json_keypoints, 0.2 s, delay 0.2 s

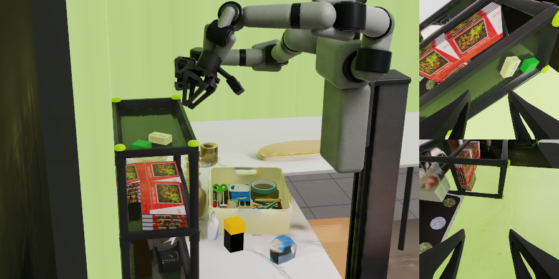R 470 -259 430, 43 90 -11, 0 12 99, 58. L 517 267 517, 50 20 -85, 40 81 42, 49. Camera 753 1793 1003, -17 -92 -35, -98 19 0
{"right": {"points": [418.6, -366.6, 443.3, 470.2, -264.0, 391.1, 470.3, -254.4, 468.5]}, "left": {"points": [457.7, 243.6, 618.3, 530.9, 295.6, 531.5, 503.5, 239.4, 502.3]}}

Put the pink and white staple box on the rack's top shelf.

{"right": {"points": [418.5, -366.5, 443.0, 470.1, -263.9, 390.4, 470.3, -254.2, 468.7]}, "left": {"points": [422.4, 228.5, 594.9, 491.2, 278.0, 503.0, 463.9, 218.6, 477.4]}}
